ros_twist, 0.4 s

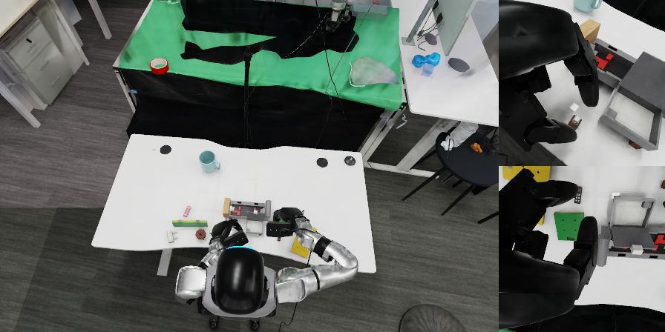R 242 -127 147, -30 33 -90, 89 44 -14, 27, tips -10 66 131, -8 103 129, -48 45 63. L 241 26 44, 2 -56 -83, -100 3 -5, 34, tips 5 -67 132, 5 -106 131, -40 -46 63. Camera -133 -16 1255, 51 1 -86, 5 -100 2

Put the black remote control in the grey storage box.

right_twist: {linear: {x: 0.004, y: -0.009, z: -0.058}, angular: {x: -0.25, y: -0.43, z: 0.49}}
right_gripper: {position: 0.026}
right_thumb: {thumb_x: 0.000, thumb_y: 0.000, thumb_z: 0.000}
right_index: {index_x: 0.000, index_y: 0.000, index_z: 0.000}
right_middle: {middle_x: 0.000, middle_y: 0.000, middle_z: 0.000}
left_twist: {linear: {x: -0.003, y: 0.006, z: 0.010}, angular: {x: 0.03, y: 0.04, z: 0.01}}
left_gripper: {position: 0.040}
left_thumb: {thumb_x: 0.000, thumb_y: 0.000, thumb_z: 0.000}
left_index: {index_x: 0.000, index_y: 0.000, index_z: 0.000}
left_middle: {middle_x: 0.000, middle_y: 0.000, middle_z: 0.000}
